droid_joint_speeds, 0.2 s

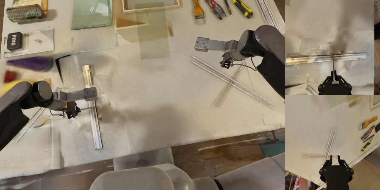R joints 145 67 -138 -100 15 53 75, 446 -410 146, 29 -19 -94, 83 -45 34, 22. L joints -128 65 130 -114 -32 41 -70, 357 241 48, 0 -12 -99, -100 -3 0, 5. Camera 154 -23 796, 29 -4 -96, -16 -99 -1

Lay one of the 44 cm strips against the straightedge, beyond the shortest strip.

[-0.19, 0.21, 0.14, 0.14, 0.12, -0.13, -0.03, 0.70, 0.17, -0.29, -0.23, -0.17, -0.35, 0.38, 0.31, 1.00]
